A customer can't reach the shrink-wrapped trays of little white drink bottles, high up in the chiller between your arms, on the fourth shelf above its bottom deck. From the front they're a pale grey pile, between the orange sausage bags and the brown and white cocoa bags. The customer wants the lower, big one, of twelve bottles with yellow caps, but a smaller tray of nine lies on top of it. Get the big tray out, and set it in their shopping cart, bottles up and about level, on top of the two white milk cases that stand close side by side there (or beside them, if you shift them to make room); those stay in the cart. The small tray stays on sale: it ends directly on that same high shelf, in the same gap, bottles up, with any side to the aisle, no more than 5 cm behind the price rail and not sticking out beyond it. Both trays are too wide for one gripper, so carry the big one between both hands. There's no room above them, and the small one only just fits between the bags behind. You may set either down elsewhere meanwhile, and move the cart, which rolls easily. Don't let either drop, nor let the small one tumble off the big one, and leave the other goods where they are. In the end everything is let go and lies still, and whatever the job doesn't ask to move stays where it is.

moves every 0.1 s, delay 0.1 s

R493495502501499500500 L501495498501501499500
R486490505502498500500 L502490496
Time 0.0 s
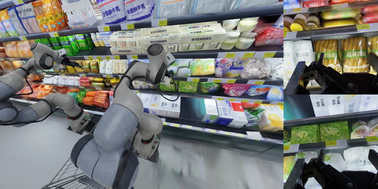C549 R515630399514589545406497535088e453585263 L318625469516587546406500534088e281586323

R470478510504496501500 L505480492503503497500
R455467514507494502500 L507469487504505495500
R441456517509492503500 L510459482505507493500
R433450517510492503500 L513453477506509492500
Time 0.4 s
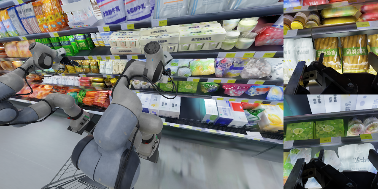C549 R509627402512587547405496531088e454585262 L318621469518586547406500535088e281587322

R430448515510492503500 L514451475506510491500
R430448514510492504500 L514451474506510491500
R431449514510492504500 L514452474506510491500
R432450514509492504500 L514453475506510491500
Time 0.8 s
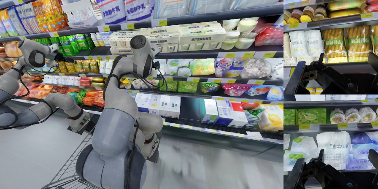C549 R490613409506582556403493521088e458587259 L321608464526582551409504541088e276592320

R433451515509492504500 L515454478506510491500
R434451517509492504500 L515454480506510491500
R434451521509491505500 L515454482506510492500
R435451525509491505500 L516454484506510492500
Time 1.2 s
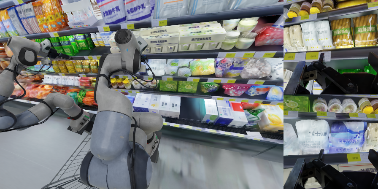C549 R472600413499577564401490511088e462587258 L324596460536576554412508547088e272595319

R435451529509491505500 L516454486506510492500
R435452532508491505500 L516454488505510492500
R434452534508492505500 L516454491505511492500
R434452535507492505500 L517454493505511492500
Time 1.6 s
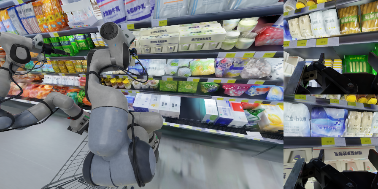C549 R454586419492570571401487501088e465583261 L328583458544570556416510554088e268596320

R434452536507491505500 L518454498505511492500
R434451536507491505500 L519454502505510492500
R434451536508491505500 L520453508505510492500
R434450536508491505500 L522453513505509493500
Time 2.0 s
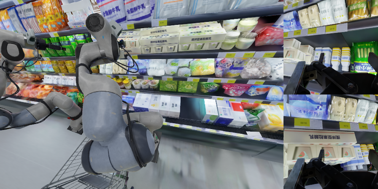C549 R436573428484564575401486491088e466576269 L331571456554563556422513561088e264595323

R433450536508491506500 L522453516505509493500
R434450536507490506500 L523452517504509493500
R434450536507490506500 L523452517505510493500
R434450537507490506500 L522451516505510493500
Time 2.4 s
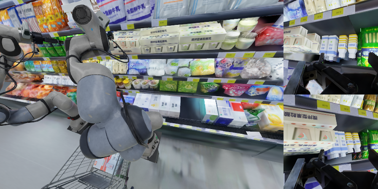C549 R419561437477557579403486481088e465569280 L336559458562556555427515567088e261591329

R433449537508490506500 L522451516505510493500
R433449537508490506500 L522451515505509493500
R436450536507491505500 L521452515505509494500
R440452535507492504500 L521454515505508494500
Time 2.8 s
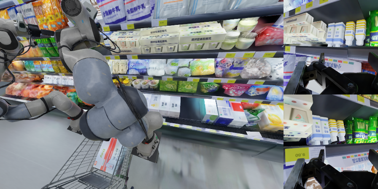C549 R401548445467549580406485470088e464563293 L341547461569549553433516573088e259586337

R453458531506494504500 L518461513504507495500
R464465527505496503500 L516467511504506495500
R479475519504498503500 L511477508503505497500
R489482513503500502500 L508485506502504498500
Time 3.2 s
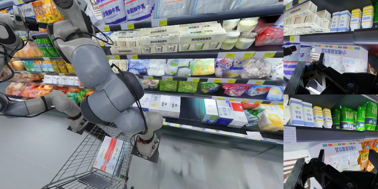C549 R387539453460545580409485462088e462560305 L345538464574544551438516577088e258582342

R495487507 L505489504501503498500
R498490504 L505491503
R499492503 L505492503
R499493503 L505492503
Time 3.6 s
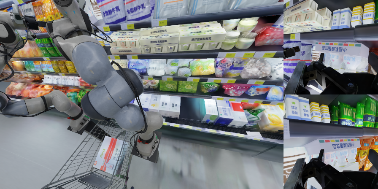C549 R385537454459543580409485461088e462560308 L346537464575543550439516577088e258581344

R499494503 L504493503
R499496503 L503495503
R499498503 L502497502
R499499503
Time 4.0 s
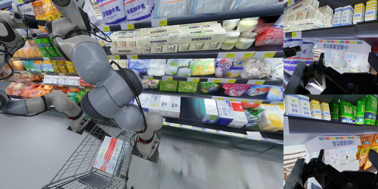C549 R385535455459542581409485462088e461560309 L347535465576542549440516579088e258580345

hold
hold
hold
hold
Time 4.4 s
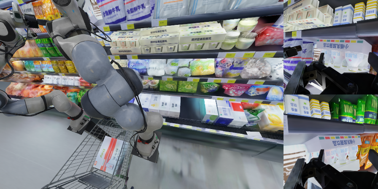C549 R385535456459542581409484462088e461559310 L347534466576542549441516579088e258580346

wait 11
R502504507 L503504506
R504506515 L506507514
R506511529499499500500 L511512527500499501500
R508515541 L517516538
R508516549 L522517546
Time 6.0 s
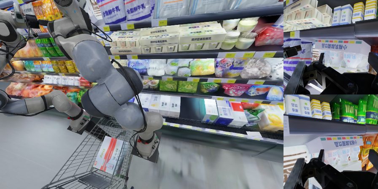C549 R386537458460543581409484463088e462559312 L347536468576542550440516578088e259579347

R508515554 L526517550
R505511550501497500500 L526514546
R502508545501497499500 L526511541
R499503535501497499500 L522505532
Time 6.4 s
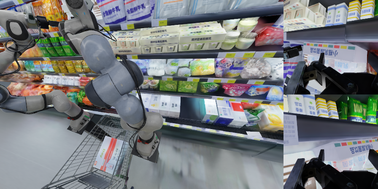C549 R389542472460543581409483463088e462559321 L352542480575542551439515578088e261574352

R497500527501497499500 L519500525
R494497517501497499500 L516496516
R491496511502498499500 L515494510
R488497507 L515494507
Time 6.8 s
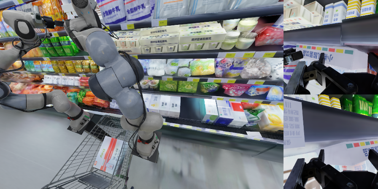C549 R390543479459543580409483463088e463559329 L356544486575543550439516578088e263571357

R487498506 L516494505
R487498505500498501500 L518494504
R487498504 L519494502
R485497503500497502500 L522493500500501500500
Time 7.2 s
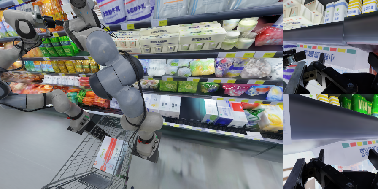C549 R387543480459543580409485462088e462560331 L358544486575542550440515578088e264571358

R482496501501496502500 L524492497500502499500
R479496499501495502500 L526492496499503499500
R477495498501495503500 L528491494499504499500
R473495493501494503500 L528491489499505499500
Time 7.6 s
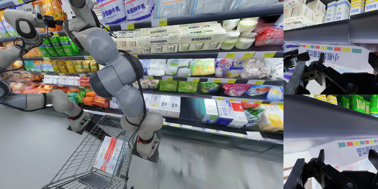C549 R385542480458543580409484461088e462560331 L360543485576542550440515579088e264571357

R470494488501494503500 L527491483499505499500
R468494483501494503500 L526491479499505499500
R466494479501494503500 L525490474499506499500
R464494474501494503500 L523490469499506499500
R463494469500494503500 L522490464498506499500
R461494463500494503500 L520491459498506499500
R460495459500494503500 L520491454499506498500
R461496457500494503500 L520491451499506498500
R462497456500494503500 L520492449499506498500
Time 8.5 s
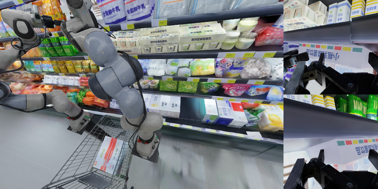C549 R384542476458542580409485461088e462559329 L358543482576543549440515579088e263572356

R463498456500494503500 L520493449499506499500
R462501454499494504500 L519496448499506499500
R500500500500500500500 L500500500500500500500
R500500500 L500500500
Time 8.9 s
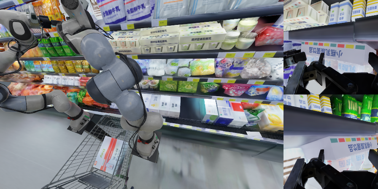C549 R381539471457541581410486460088e461559325 L356541478576541550440515579088e262574353

R502502509 L502501507
R501502508 L503501507
R500501507 L504501506
R503500503 L501499504
